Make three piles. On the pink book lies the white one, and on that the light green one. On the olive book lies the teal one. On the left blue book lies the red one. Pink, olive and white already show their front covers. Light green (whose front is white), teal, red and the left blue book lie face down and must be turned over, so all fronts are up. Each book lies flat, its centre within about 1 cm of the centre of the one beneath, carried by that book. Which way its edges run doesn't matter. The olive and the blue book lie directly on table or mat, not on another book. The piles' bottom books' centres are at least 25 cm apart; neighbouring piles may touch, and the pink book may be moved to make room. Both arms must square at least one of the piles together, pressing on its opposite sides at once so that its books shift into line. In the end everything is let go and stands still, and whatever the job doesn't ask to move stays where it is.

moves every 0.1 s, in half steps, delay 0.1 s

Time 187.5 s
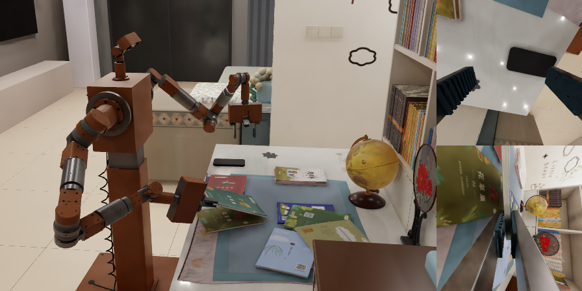C520 R501692626578536552535407511006e402660520 L536684787501600500401501485088e496667821 E500552

hold
R500512496
R499522492
R497518494
R497518492
R497524492e477514507
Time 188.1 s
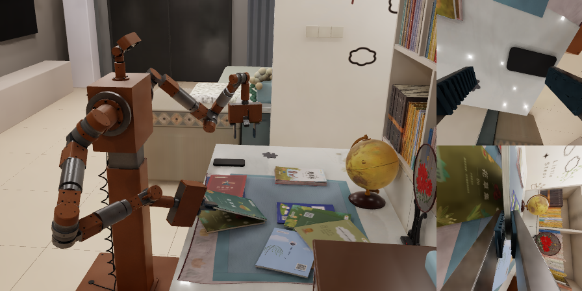C520 R501695625578535552535407511006e400661521 L536684787501600500401501485088e496667821 E500552

R499518494e481516508
R496514496496500500516
R492514497494498499516
R492514499494498499527
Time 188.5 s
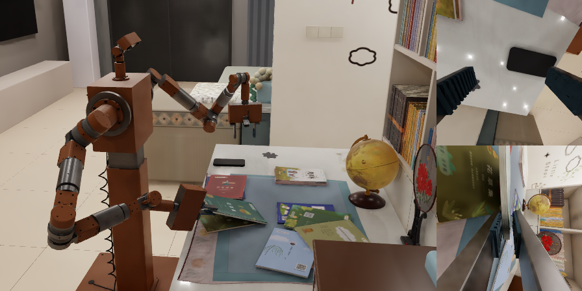C520 R501698623578536552535407512016e397662521 L536684787501600500401501485088e496667821 E500552

R494514497494498499517
R496512498496498498525
R496514498494498501517
R496514500494498501525
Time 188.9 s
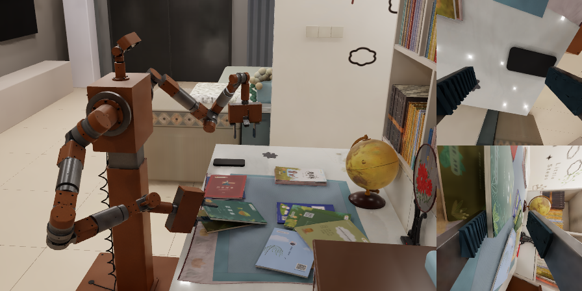C520 R499701624577537552534407516051e397662521 L536684787501600500401501485088e496667821 E500552

R498512502494498499517e495512507
R498514502494498499525e495514509
R498516502494498501517
R492508497496498500508
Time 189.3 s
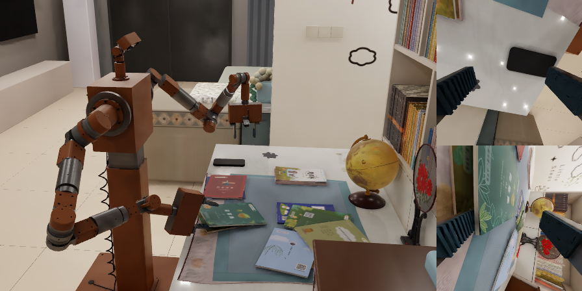C520 R499704623577540551533408521084e396663522 L536684787501600500401501485088e496667821 E500552

R485500490
R482502486
R481502488
R485490490
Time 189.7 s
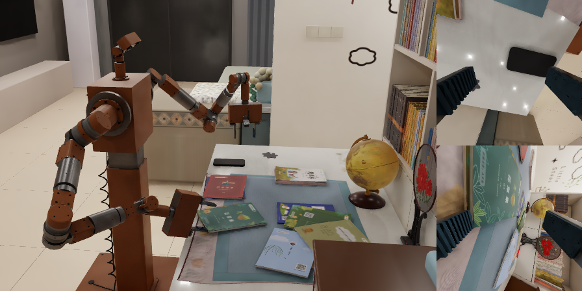C520 R496705622576540551533408522088e394662521 L536684787501600500401501485088e495667821 E500552

R489480491
R491476493e483486496
R491476493e485488496
R491480493
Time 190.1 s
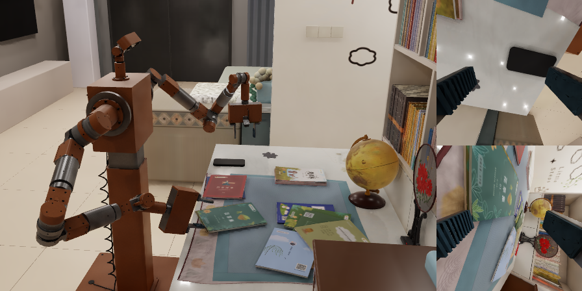C520 R494700620576539551533408522088e391658520 L536684787501600500401501485088e495667821 E500552

R493480493
R493476493
R491476493
R491476493
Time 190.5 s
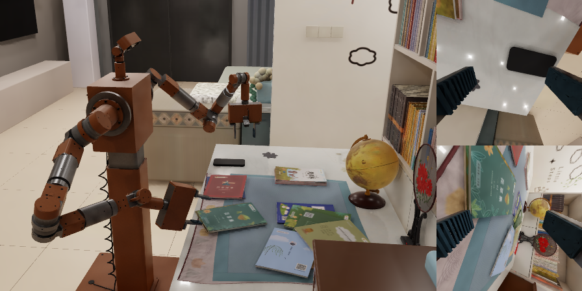C520 R491696619576540551533408522088e389654518 L536684787501600500401501485088e495667821 E500552

R493480495
R498490496
hold
hold
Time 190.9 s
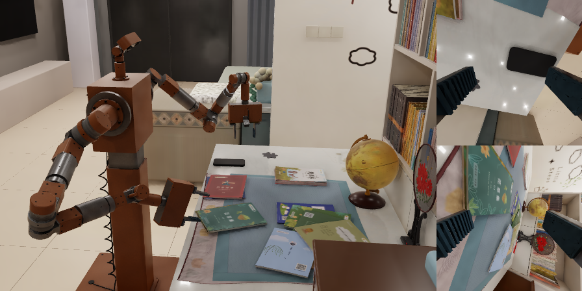C520 R490692618576540551533408522088e388652517 L536684787501600500401501485088e495667821 E500552

hold
R502500500500502500500e500504502
R510500497502504500500e502506502
R521498492506506499500e506506501
R533494490508508501500e513512505
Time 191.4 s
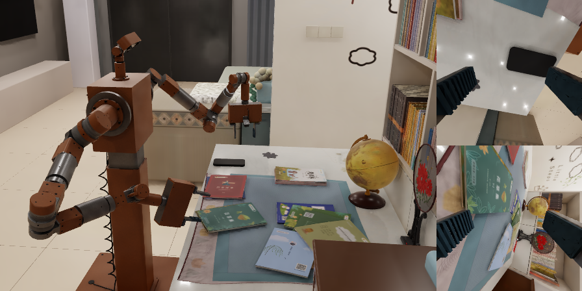C520 R492692617577539550533408520088e388652517 L536684787501600500401501485088e495667821 E500552

R541494485510512503500e517518506
R552492482512514501500e521520508
R560488479516516502500e525524509
R568486476520518502500e529526511
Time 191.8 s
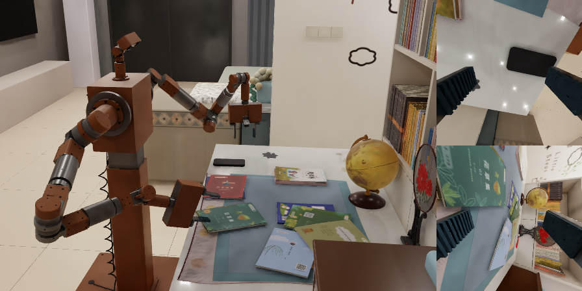C520 R501691614581536546536407509088e392656519 L536684787501600500401501485088e495667821 E500552

R575484471522520501500e534528512
R581480469525524503500e538532516
R585478468527524503500e542534517
R591476465530524501500e544532519
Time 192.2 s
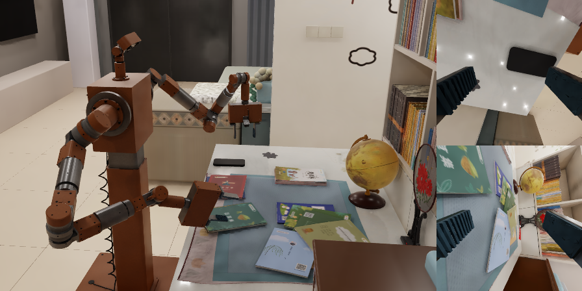C520 R518687607587530538538408486088e399662521 L536684787501600500401501485088e496667821 E500552

R594474461534526502500e549532523
R594472459536528502500e551534526
R596468457538528502500e554532528
R594468457542528501500e558530532
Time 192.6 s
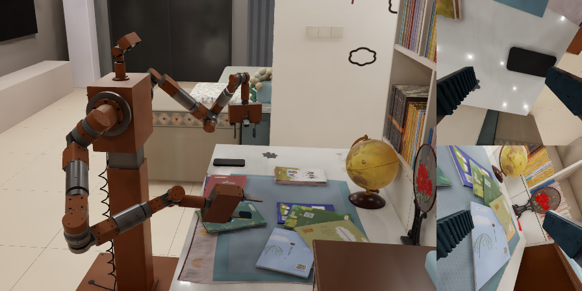C520 R538681598594523526533417456088e410669526 L536684787501600500401501485088e496667821 E500552

R594468457546528501500e558530534
R593470455548528500500e561528537
R593472455550528500500e565526541
R588474458552528500500e566524545
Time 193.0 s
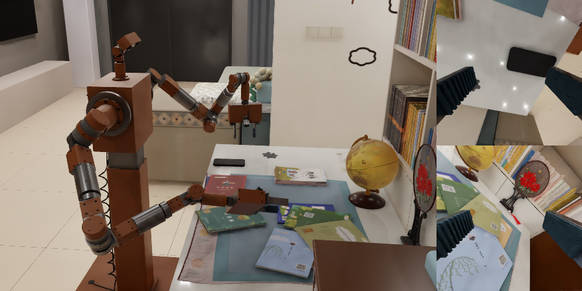C520 R559675587598517512520439423088e422675533 L536684787501600500401501485088e496667821 E500552

R586476460554528500500e566522547
R582480462556528500500e566518551
R578484465556528498500e566514551
R575488471556526498500e565510555
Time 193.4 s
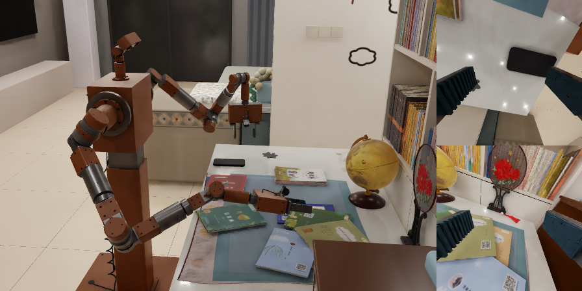C520 R577671577599515497500476403088e436679543 L536684787501600500401501485088e496667821 E500552

R570496476558526499500e563508557
R566502480558526497500e561504557
R563504489558524497500e561500559
R558510495556524500500e557498562
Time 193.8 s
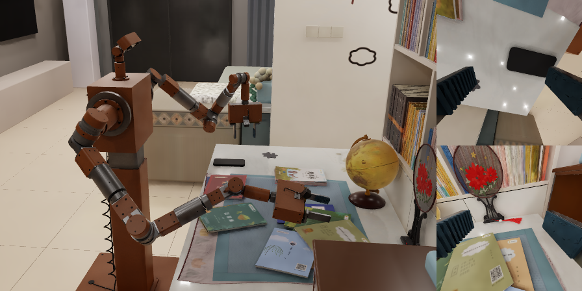C520 R592670572597517484480520404088e450680555 L536684787501600500401501485088e496667821 E500552

R553514502554524498500e555496562
R547518509554524498500e552494563
R544524515554522500500e550490563
R539526522550522500500e545488561
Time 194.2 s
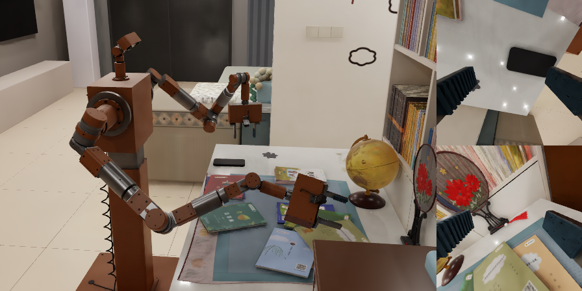C520 R603674571594525475465556425088e462679568 L536684787501600500401501485088e496667821 E500552

R533528526548522500500e543486561
R530530533546522499500e539486560
R527532539544522499500e537484560
R523532544540520501500e533482559
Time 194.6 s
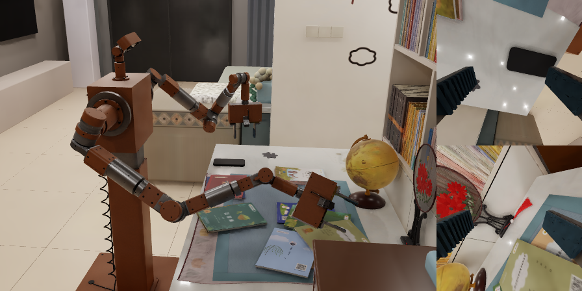C520 R610680577589534470455579457088e471675580 L536684787501600500401501485088e496667821 E500552

R517530544536518502500e529482555
R513530547534518502500e524484552
R511530547532516502500e522482550
R507526547530516501500e519484544
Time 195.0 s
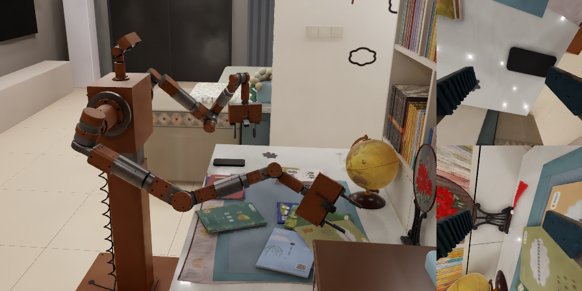C520 R614686585584544468450586487088e477671592 L536684787501600500401501485088e496667821 E500552

R503526544526516501500e515486541
R503524542522512501500e513486539
R500522538520512502500e512488535
R498520534516510502500e510488531
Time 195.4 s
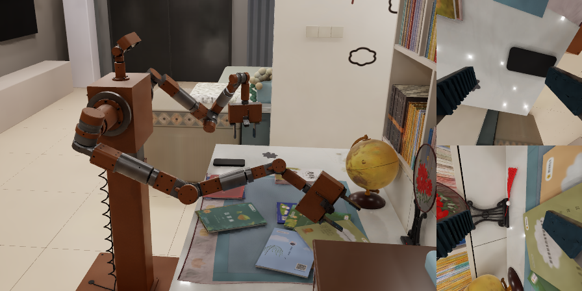C520 R615691594580550468450586509088e480668600 L536684787501600500401501485088e496667821 E500552

R497516530512508503500e507490525
R497514523510508503500e506490519
R498510516508506501500e504494516
R499506510e501498510
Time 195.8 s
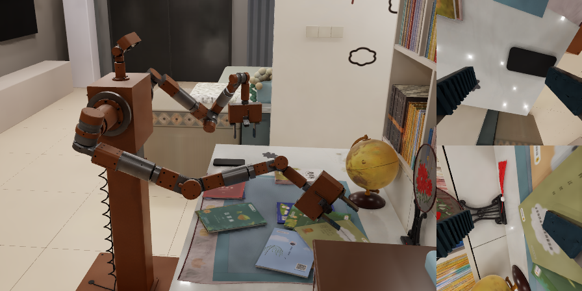C520 R615694599578554468449584519088e482666604 L536684787501600500401501485088e496667821 E500552

R499504506e500500504
R498504502
R498504500
R498504500
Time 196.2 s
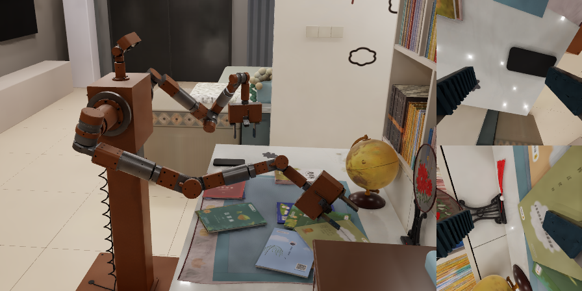C520 R615694600577555468449584521088e482666605 L536684787501600500401501485088e496667821 E500552

R496504500
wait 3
R502508500
R502516500
R502518500
R502516500
R502514500
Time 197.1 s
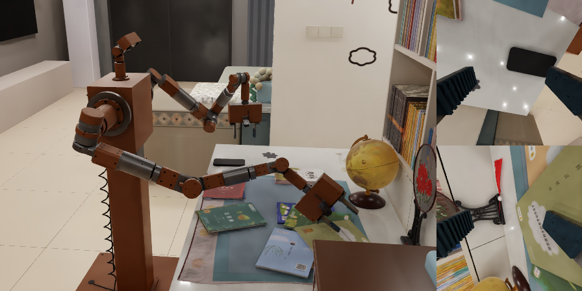C520 R616697600577555468449584521088e482666606 L536684787501600500401501485088e496667821 E500552

R502514500
R500512502e498504514
R500510500e498504516
R500512502
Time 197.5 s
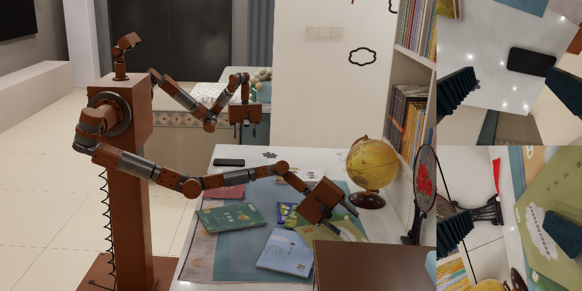C520 R616700600577555468450584521088e482666607 L536684787501600500401501485088e496667821 E500552

R500510502
R500508502502500502500
R500508500
R502504498
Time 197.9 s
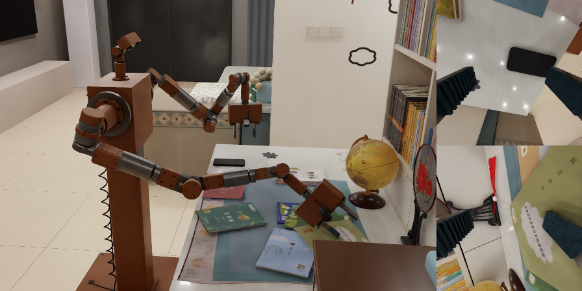C520 R616702600577556468449583522088e482666608 L536684787501600500401501485088e496667821 E500552

R500504500
R500506500e495504513
R500508500e495506513
R498510502
